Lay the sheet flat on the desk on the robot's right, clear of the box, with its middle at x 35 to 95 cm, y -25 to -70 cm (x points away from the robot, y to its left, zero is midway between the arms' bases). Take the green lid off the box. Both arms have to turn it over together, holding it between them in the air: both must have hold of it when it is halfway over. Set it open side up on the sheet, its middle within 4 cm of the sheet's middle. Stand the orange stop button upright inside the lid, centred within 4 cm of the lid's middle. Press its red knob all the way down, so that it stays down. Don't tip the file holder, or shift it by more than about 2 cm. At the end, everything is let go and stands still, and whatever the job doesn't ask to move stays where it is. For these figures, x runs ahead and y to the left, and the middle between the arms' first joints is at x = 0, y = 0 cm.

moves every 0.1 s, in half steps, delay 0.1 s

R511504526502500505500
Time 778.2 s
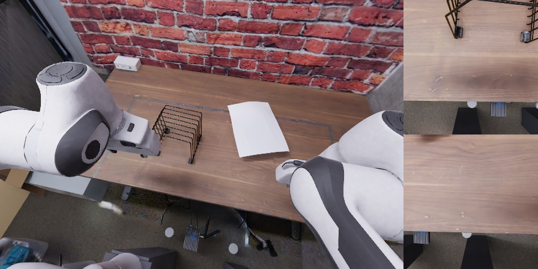C559 R571626281498600496598501482078e551538171 L448622304502600500599498484078e428539190

R522510555502498513500
R530514575502498517500
R519510549501500512500
R511504542501498510500
R514504549503498511500
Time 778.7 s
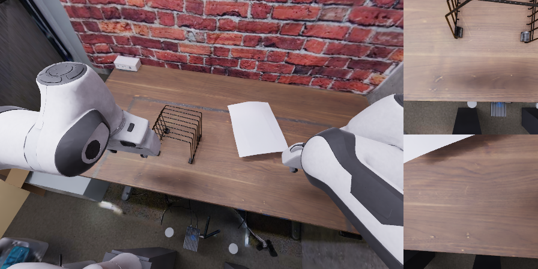C559 R576629292489599498598510483078e555533186 L448622304502600500599498484078e428539190

R528512570503498515500
R522512548501498510500
R515506544501500510500
R515504552502500513500
R527512572502498517500
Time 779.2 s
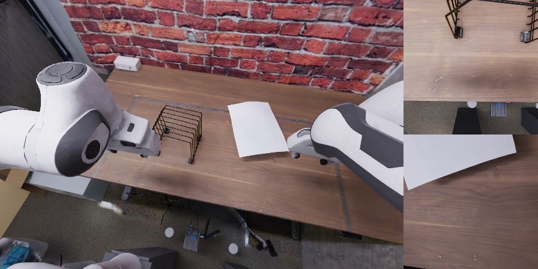C559 R581630305479598501597520484078e559532199 L448622304502600500599498484078e428539190

R522514548501498512500
R516506543501498510500
R514502549502498513500
R528510570503498515500
R521514550501498510500
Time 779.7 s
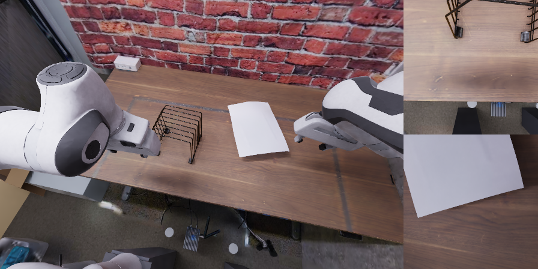C559 R586633319468595502594532486078e563534215 L448622304502600500599498484078e428539190

R516508543501498510500
R516502550502498513500
R530510571502498517500
R522514548501500512500
R516508543501500510500
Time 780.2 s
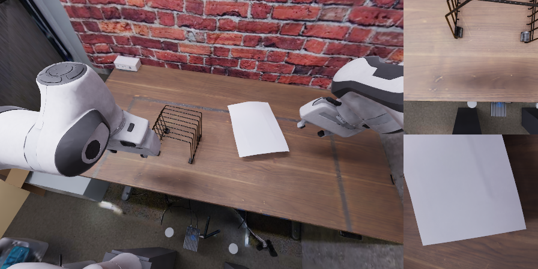C559 R592636333458591503590542487078e567539232 L448622304502600500599498484078e428539190

R516500550502498513500
R528510570502498517500
R523514549501498512500
R516508545501498510500
R515500552503498511500
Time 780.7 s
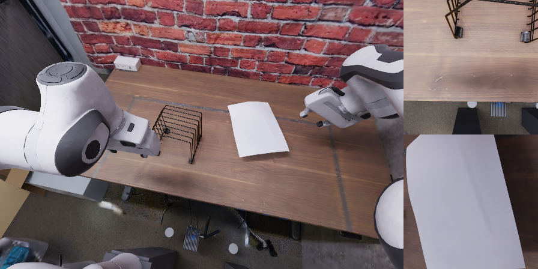C559 R597638345449586504585551489078e572547246 L448622304502600500599498484078e428539190

R526510566503498515500
R523516546501498512500
R512506536502498508500
R510496533502500508500
R512504532501500507500
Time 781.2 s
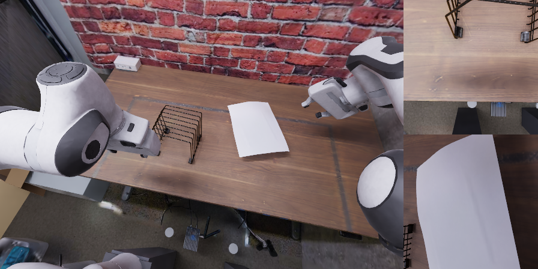C559 R601639357441581506580559491078e577556255 L448622304502600500599498484078e428539190

R515510526499498506500
R505504523502498505500
R504498518
R508502514500500504500
R506504515
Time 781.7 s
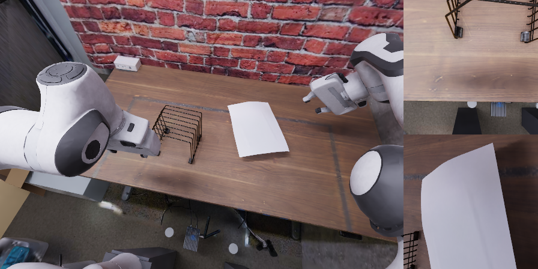C559 R604640362438578506578562492078e581562259 L448622304502600500599498484078e428539190

R507504517500500504500
R505504516
R503502511
R500500504
hold
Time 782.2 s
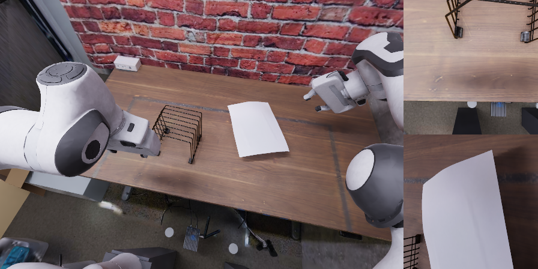C559 R605641365436577506576564492078e583566262 L448622304502600500599498484078e428539190

hold
hold
R487526502502500517500
R478554504503500531500
R486552504503500524500
R487546507502498522500
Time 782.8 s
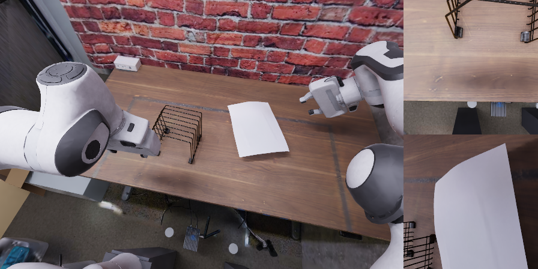C559 R602648365427568507567574493078e586570263 L448622304502600500599498484078e428539190

R474536511504498527500
R483540507504498522500
R491556504503500524500
R477542508503498529500
R482536508502498522500
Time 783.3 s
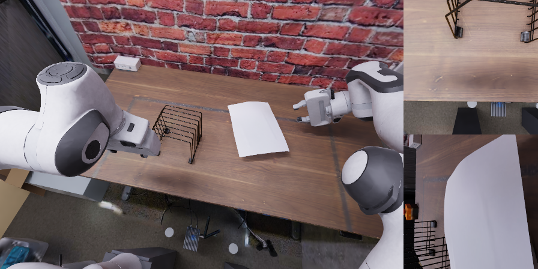C559 R597659366414550507550587495078e592581267 L448622304502600500599498484078e428539190

R485548506502500522500
R481532506503500524500
R483532507502500522500
R483532507503500515500
R477512505502498513500
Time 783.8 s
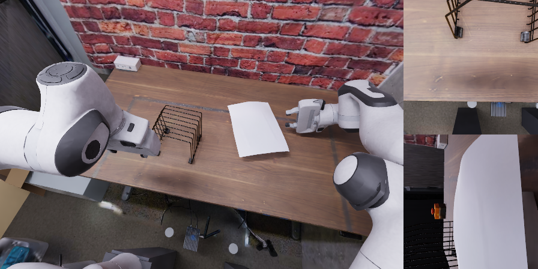C559 R592670367405531508531595497078e596594269 L448622304502600500599498484078e428539190

R475508505501498510500
R486510504501500507500
R491506504
R489500503500500504500
R483502502
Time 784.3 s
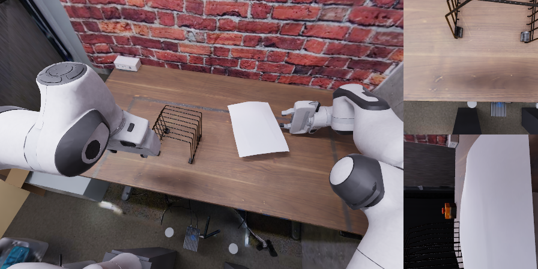C559 R587671368403525507524597498078e597598270 L448622304502600500599498484078e428539190

R484506500500500504500
R486506501502502505500
R487504502
R493504501
hold
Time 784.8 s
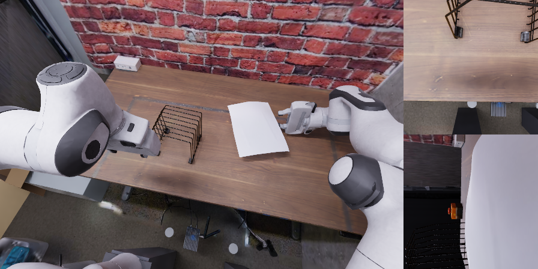C559 R583672368402521507521598498078e596598270 L448622304502600500599498484078e428539190

hold
hold
hold
hold
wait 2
R500490500500500500460
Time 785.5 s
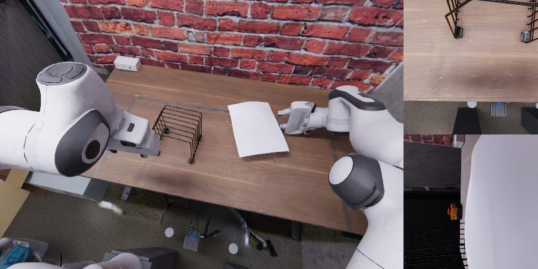C559 R583672368403521508521598498078e596597270 L448622304502600500599498484078e428539190

R500480500500500500460
R500476500499500502460
R498480499499500502460
R498492499499500502482
hold
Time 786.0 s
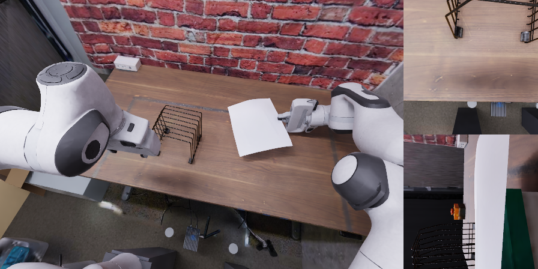C559 R583668368402521508521598498002e596594270 L448622304502600500599498484078e428539190

hold
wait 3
R507476490500502500498
R513452480500504500498
R526450460500510500498
R532468445502516501498
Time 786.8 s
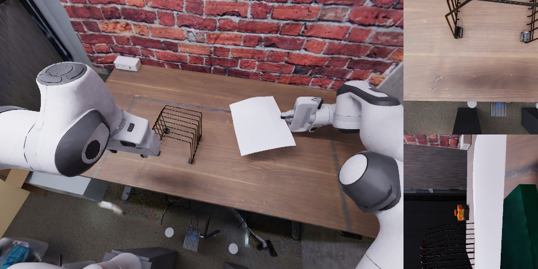C559 R585661366403520510520598497002e597589267 L448622304502600500599498484078e428539190

R521496457502512501498
R519502456500512500498
R525502459501514498498
R535500439501518498498
R541498433500518500498
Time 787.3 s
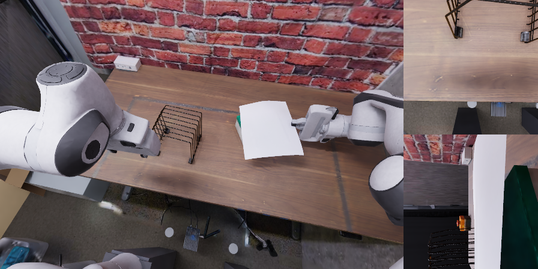C559 R593659353405520523519598495002e598575259 L448622304502600500599498484078e428539190

R534500441500518500498
R530502446502518501498
R531502442503516499498
R535500439501516498498
R536498442500518500498
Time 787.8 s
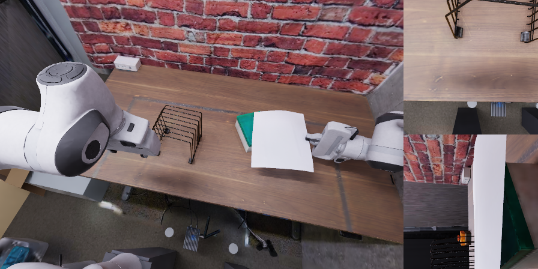C559 R603659337409519537518598492002e600565250 L448622304502600500599498484078e428539190

R534500441500518500498
R534502441500518500498
R533500443501516498498
R535498444503516499498
R536500442500516500498
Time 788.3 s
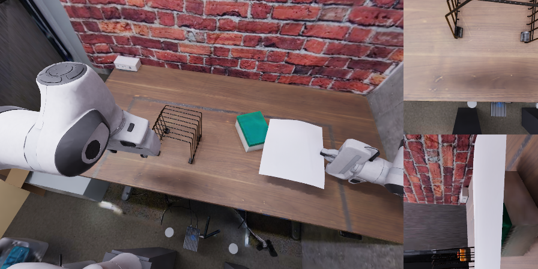C559 R613660322416519551516598489002e601558241 L448622304502600500599498484078e428539190

R537500440500518500498
R534506441499518497498
R530510448497516494498
R518512467497510494498
R510520482493506492498
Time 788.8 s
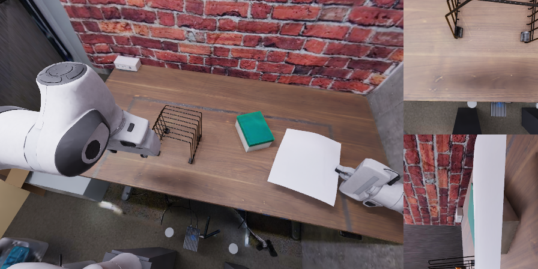C559 R622661307426522563516598485002e601554235 L448622304502600500599498484078e428539190

R506530489491504488498
R504528488491504488498
R500520496491502491498
R499518502491500491498
R495520504493498492498
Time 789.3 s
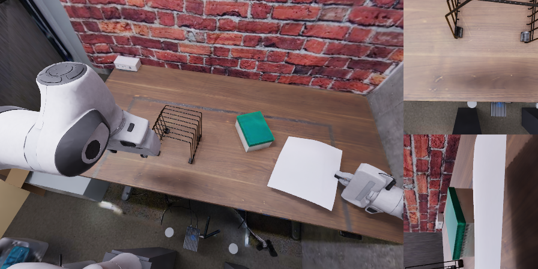C559 R623668305430533564524594477002e600553235 L448622304502600500599498484078e428539190

R498516504495500493498
R501516498495500493498
R500516500495500493498
R496516503494500494498
R499512502
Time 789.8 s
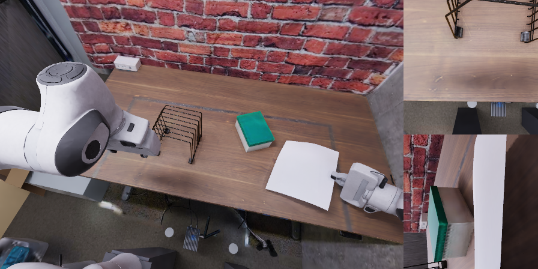C559 R622672305432540561530591472002e598553236 L448622304502600500599498484078e428539190

R502504501
R504502500
hold
hold
hold
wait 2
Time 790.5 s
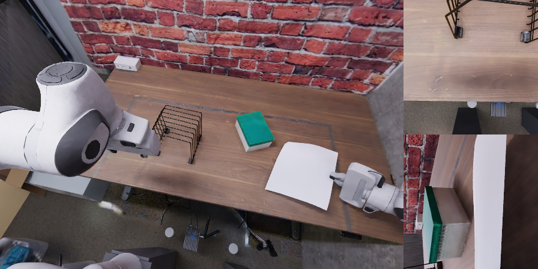C559 R622673305433542561530591471002e598553237 L448622304502600500599498484078e428539191

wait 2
R500512500493500492540 L526504514500510500460
R500524500488500484540 L552510530500518500460
R497528501484498482540 L566514538500520500476
R496528498485500485540 L560512540501520498500
R500532496484500484530 L556508535501520498510
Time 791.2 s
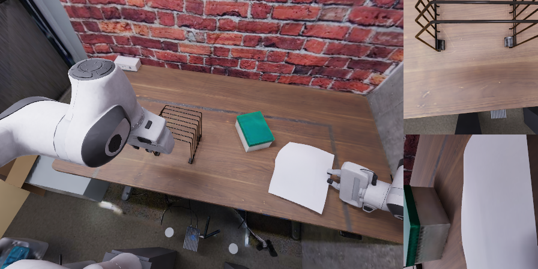C559 R622678306437553557539585465055e596553239 L458624310501600500596499471032e428536199

R497536496485500485516 L557510533501518498500
R495532502485500485500 L561512535500518500500
R496528503486500483500 L560512537501520498500
R496522503486500483500 L558510536500520500500
R494516503483500482500 L560510537501520498500
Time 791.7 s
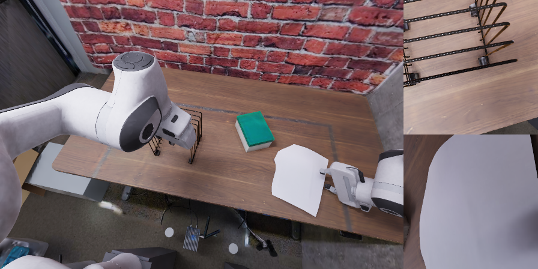C559 R622686306446568550550573455077e593554242 L474627319502600501589499454036e432532214

R495510502481500481500 L560510537500520500500
R495504502481500481500 L559510534500520500500
R496504498483500482500 L559512534500520500500
R503508495483500482500 L560512537501520498500
R504508493483502482500 L557512538501520498500
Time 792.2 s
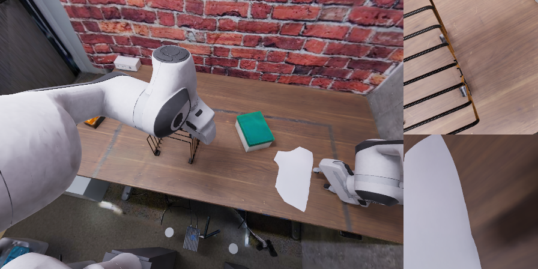C559 R621689307459583538562556445077e588552245 L489630327503600501578499438036e438532228

R508502489489502487500 L557512538500520500500
R514500483492500493500 L558510536500520500500
R521498477495500497500 L559510534500520500500
R516468488498496499500 L558510536500520500500
R507438499501494503500 L557510538502520501500
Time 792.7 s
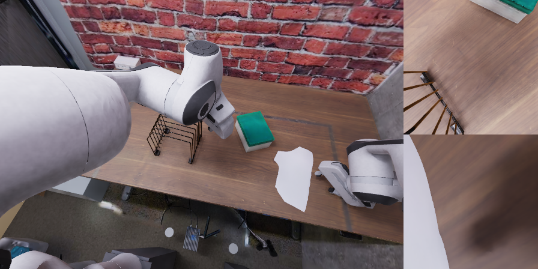C559 R625690304466589530566546440077e585551245 L505633336504600501565498424036e445535242

R506422501501494503500 L558510536502520501500
R501430503502490505500 L559512534500520500500
R489442512502486508500 L558512536500520500500
R487444520501484510500 L557510538500520500500
R487442525503482511500 L560510537499520502500
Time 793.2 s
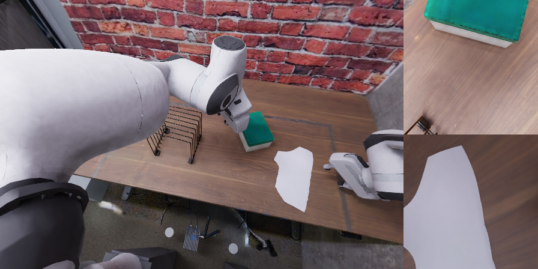C559 R624673306458586529569551448077e582545238 L520636345505600502549499413036e452540254

R483444527502478513500 L559510534499520502500
R483448527503480511500 L554510534502518501500
R491468516502488505500 L531506522500510500500
R493474510502492505500 L523504517500508500500
R491476509502490505500 L524502515500510500500
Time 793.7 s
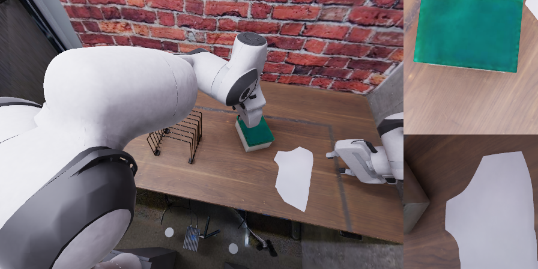C559 R621661312447581524571558461077e581544236 L533638353505600502536500407036e459548264

R492470514502490505500 L530506516500510500500
R494476511500492504500 L525508513499508502500
R494484506500494504500 L516502513500506500500
R496486507501494503500 L512500511500504500500
R497488505 L514502508500504500500
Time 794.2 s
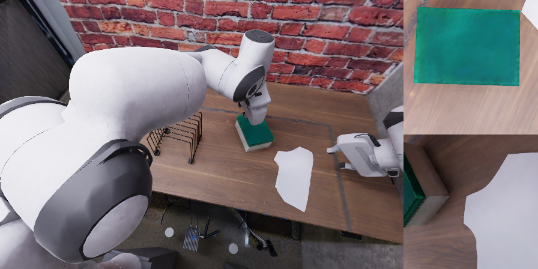C559 R619656315441578521571562467077e581544236 L538639356506600501529500404036e462551268

R497488505501496503500 L514506508499506502500
R497488505501494503500 L514504508
R499488506 L510502507502504501500
R501496503 L506500506
hold
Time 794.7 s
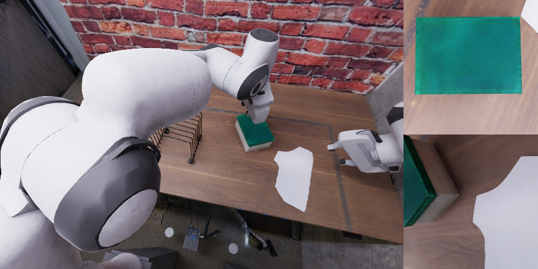C559 R618653317439577520571564470077e581544236 L541639358505600502526500403036e463554270

hold
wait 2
R483506523501492507500 L499514502
R464514546502486513500 L497526501
R457522563503482515500 L497534501
R480514537502490508500 L498520499
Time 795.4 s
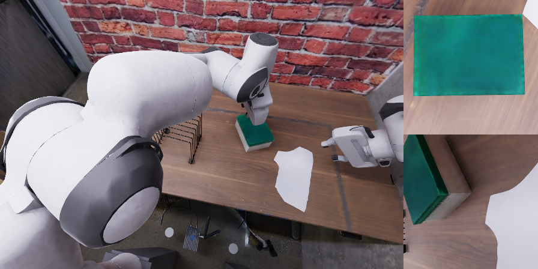C559 R613655322434573515569568476077e583547240 L541643358505600502525500403036e464554270

R481506531502492508500 L500516500
R471506541502488513500 L498522499
R454520559503482515500 L498532499
R478520540502490508500 L497522501
R483510532501492510500 L497516501
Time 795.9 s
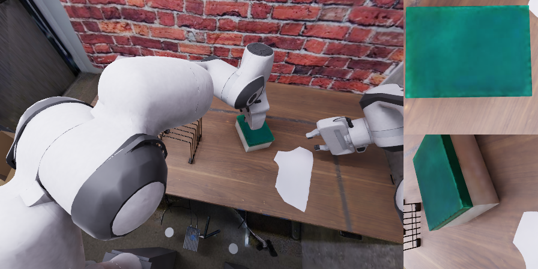C559 R604659334425566508565575485077e586555249 L541649358505600502525500403036e465556272

R472502539502488513500 L497520501
R456516560503482515500 L498532499500498500500
R475520541502490508500 L499522502
R482512533501492510500 L497516501
R475504539502488513500 L497518501
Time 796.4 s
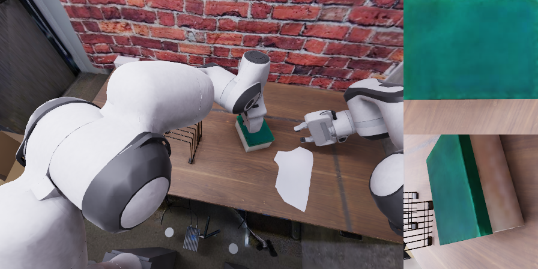C559 R597663343419559502558581493077e589565258 L541655358506600502526500403036e466558274

R456516560503482515500 L498532499
R474520540501490507500 L500524500
R482510533501490507500 L500518500
R475504539502486513500 L497518501
R461516554501484514500 L497528501
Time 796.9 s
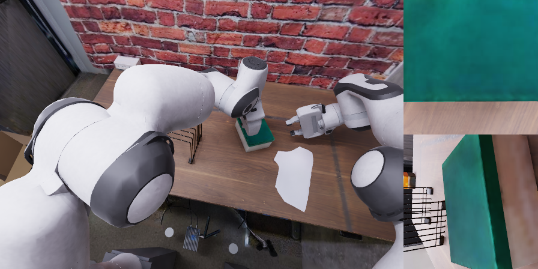C559 R589665353414550493550587501077e591576264 L540660358506600501526500403036e466560275

R475522539501490507500 L498522499
R486506526502492505500 L500506500
R487496525502492505500 L498496499
R480508528501492507500
R483516523499494506500
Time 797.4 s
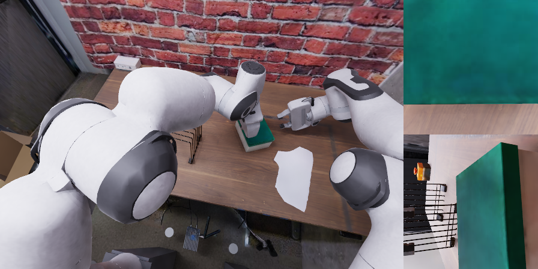C559 R582668362411543486543590507077e592590271 L540663358506600502526500403036e467561276

R490504518500494504500
R494498515
R492502511501496503500
R490506510
R492504511501496503500
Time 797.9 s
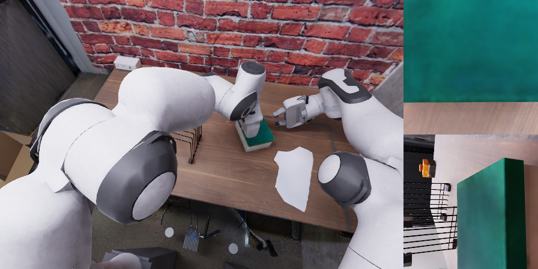C559 R579670366410540483539592509077e591599273 L540663358505600502526500403036e467561276

R492502514501496503500
R493500508
R498502504
hold
hold
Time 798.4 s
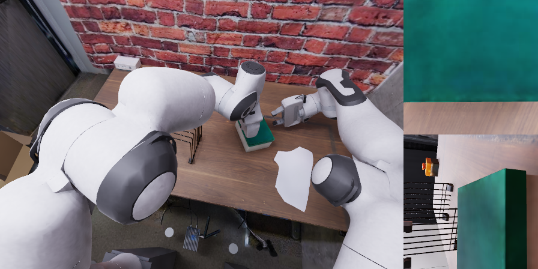C559 R578670368410539481537592510077e591605274 L540663358505600502526500403036e467562276

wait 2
R488502496 L503530499
R479504493 L504560500
R477506492 L506570501
R479504493 L507562504
R481502494 L506552506
R480502496 L511538506
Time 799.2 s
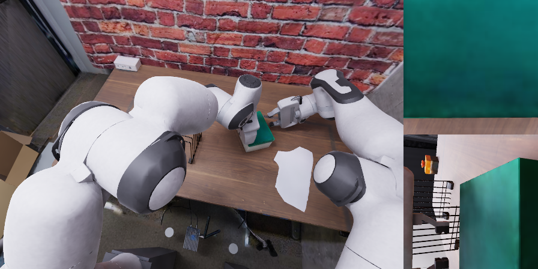C559 R574671366410539480537592510077e590600274 L541677358505600501526500403036e470567280

R481502497 L515522506
R484500496 L519498508
R486500497 L519496508
R489500499 L511500506
R489502499 L509500505
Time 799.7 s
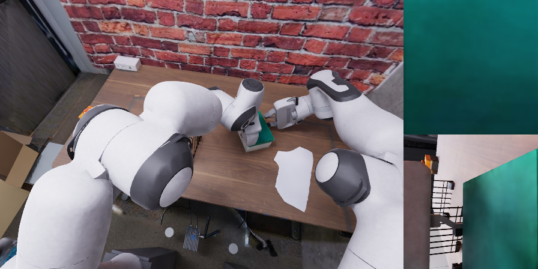C559 R570671365410539481538592510077e589596274 L543680358505600501526500403036e472571281

R490502497 L510488503
R490500497 L510478503
R492500498 L510468503
R494500499 L510468503
R497500501 L512484502
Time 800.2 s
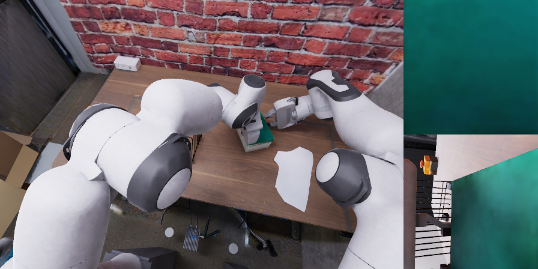C559 R570671365410540481538592510077e589595274 L544676359504600502526501403036e471569280

R500500500 L515498501
R510500503 L520506504
R515500506 L526506507
R527502508 L524506506
R535506510 L516506504
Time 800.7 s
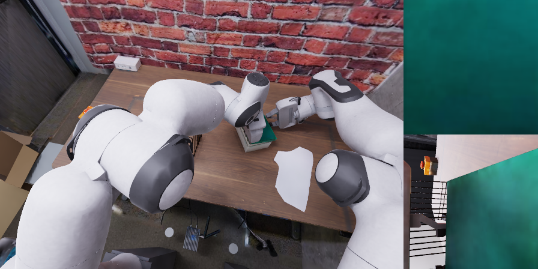C559 R573671366410539481538592510077e589598274 L547675359505600502526501403036e472570280

R527522510 L508506502
R513536505 L503502504
R487528500 L496484503
R474510497500500504500 L489468499
R477492497498500508500 L482444495
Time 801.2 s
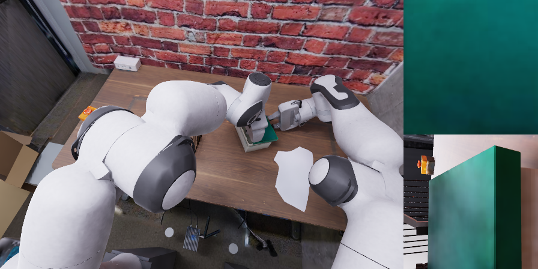C559 R576677367409538480537593509077e591607275 L548674360505600502526501403036e473570280

R484492496497500510500 L481440492
R492496498498502508500 L486448492
R496496500 L491476495
R497486501499500506500 L493474496
R497474501498500508500 L490460497
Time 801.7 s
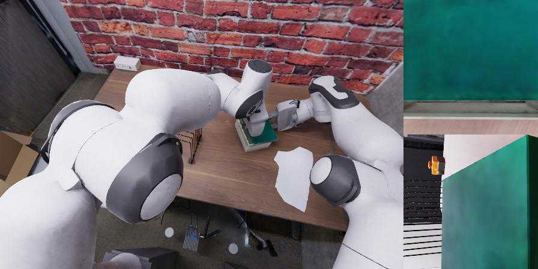C559 R572675366407532480531595508077e591606275 L544662359505600502526501404036e469562276

R497468501499500506500 L488454496
R496470500 L489468494
R494482499 L496496495
R498494499
R500506500
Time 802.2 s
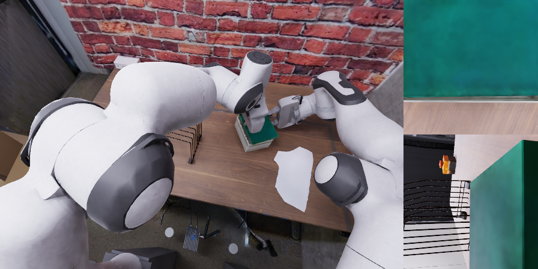C559 R572668366407529479528596508077e591603274 L542655358505600502526501404036e466559274

R500504500
hold
hold
hold
hold
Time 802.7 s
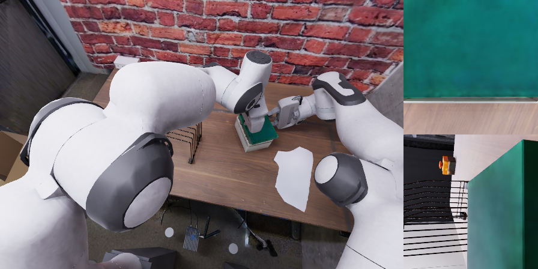C559 R572669366406529480528596507078e591603274 L542655358505600502526500403036e466559274

hold
R500500500500500500460
R500500500500500500460
R500500500500500500460
R500500500500500500469
R500500500500500500491
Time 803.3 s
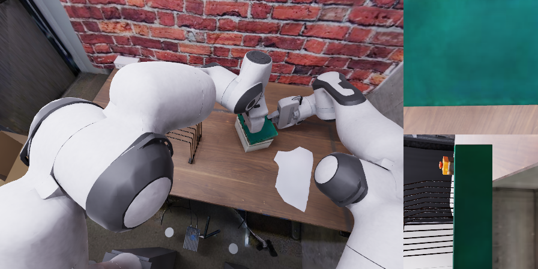C559 R572669366406529480528596508017e591603274 L542655358505600502526500403036e466559274

R500500500500500500493
R500500500500500500495
R500500500500500500495
R500500500500500500495
R500500500500500500504
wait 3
R500480500497498510500 L488470489491492491524
R500458500492496519500 L475438479485484481524
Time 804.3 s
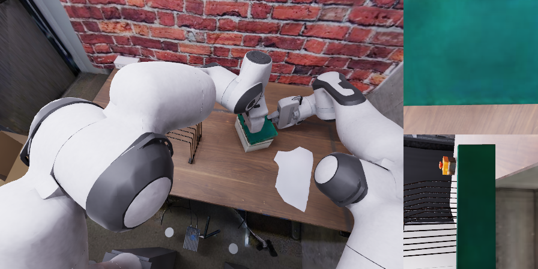C559 R571668366406528479527596507014e592603274 L542654358507600501527499404042e465558273

R504450493492496523500 L469434465481482476512
R508456486494496519500 L482458454481484476500
R504462463494500515500 L503492445479484475500
R505462448496502512500 L505496446481482476500
R508468431498506508500 L500492450485484478500
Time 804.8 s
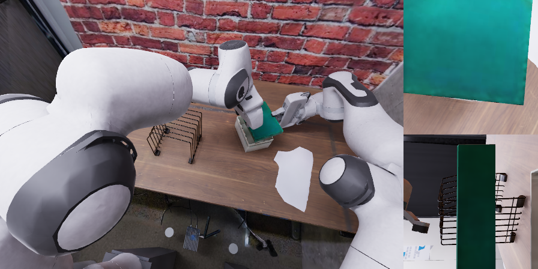C559 R572657361404511476511599502014e594602272 L539644348529595487540475412058e457549268

R506476430500508504500 L501492453485484481500
R502488442500506504500 L502496462488488484500
R500486441498506504500 L500498466488490484500
R506484439499506502500 L502496462487486482500
R507484438501506503500 L502496462489488483500
